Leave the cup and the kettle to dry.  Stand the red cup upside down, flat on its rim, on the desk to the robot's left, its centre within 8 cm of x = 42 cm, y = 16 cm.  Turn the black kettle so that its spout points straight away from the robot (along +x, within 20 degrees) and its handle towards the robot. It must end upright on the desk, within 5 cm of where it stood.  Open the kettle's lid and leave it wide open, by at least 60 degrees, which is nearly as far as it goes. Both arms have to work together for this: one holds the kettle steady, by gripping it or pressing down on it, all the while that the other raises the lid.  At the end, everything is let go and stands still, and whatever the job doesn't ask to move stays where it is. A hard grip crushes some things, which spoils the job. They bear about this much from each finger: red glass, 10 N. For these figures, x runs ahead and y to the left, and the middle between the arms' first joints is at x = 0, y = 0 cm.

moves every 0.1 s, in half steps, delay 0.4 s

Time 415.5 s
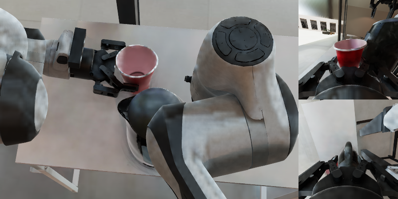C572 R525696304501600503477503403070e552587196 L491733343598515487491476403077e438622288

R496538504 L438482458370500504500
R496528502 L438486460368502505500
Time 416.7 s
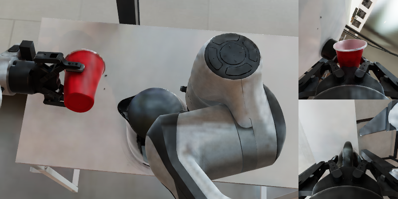C572 R524706304500600501477501403070e552586203 L462721331599493489501421561077e425622288

R502498504 L464550477413514498500
R502498504 L476554482434514498500
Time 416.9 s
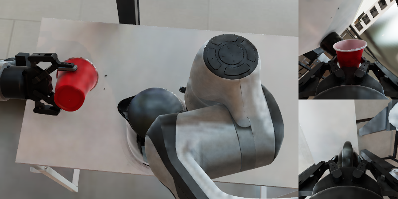C572 R524708304500600500477500403070e552586204 L458721329599489491502445584077e423624289

R502498504 L483538492459512496500
R502498504 L484524498476512496500
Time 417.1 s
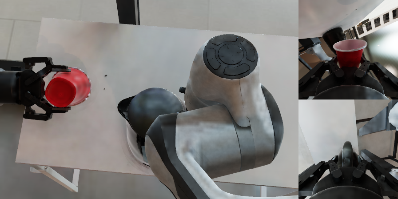C572 R524708304500600500477500403070e552586204 L454722327599487494502472596077e421626290

R502498504 L484510504485510495500
R502498504 L484504504489508495500
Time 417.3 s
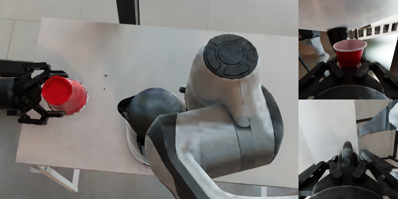C572 R524708304500600500477500403070e552586204 L453726325599487495503489599077e420629291

R502498504 L484502504491508495500
R502498504 L486502501491508495500
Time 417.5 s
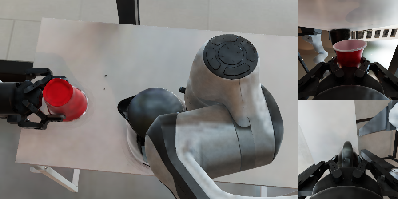C572 R524708304500600500477500403070e552586204 L453729325599487495504496600077e420630292

R502498504 L486502501493508495500
R502498504 L486502501493508495500
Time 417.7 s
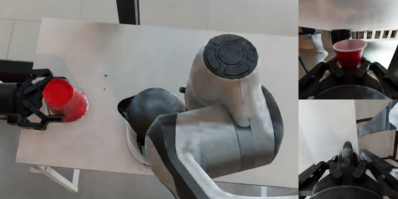C572 R524708304500600500477500403070e552586204 L453729325599487495504497600077e420631292

R502498504 L486502501493508495500
R502498502 L486502501493508495500
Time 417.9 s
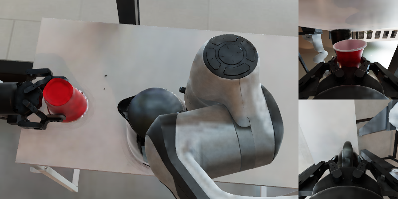C572 R524707304500600501477501403070e552586204 L453729325599487495504497600077e420631292

L486502501493508495500
L486506501494508497500
L486508499496506498500
L489506495498506498500
L491502493
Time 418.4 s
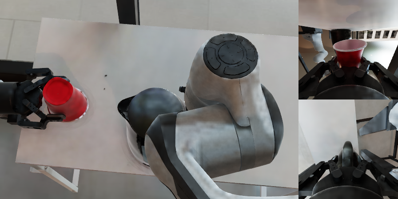C572 R524707304500600501477501403070e552586204 L453728325599485495505498600077e420632293

L493498493
L495498492
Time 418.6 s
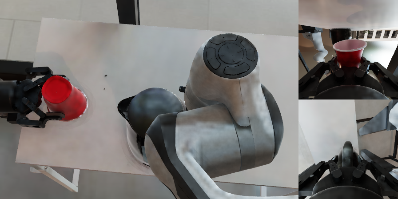C572 R524707304500600501477501403070e552586204 L452729326599484494506499600077e420633293

L495498492
L495498490
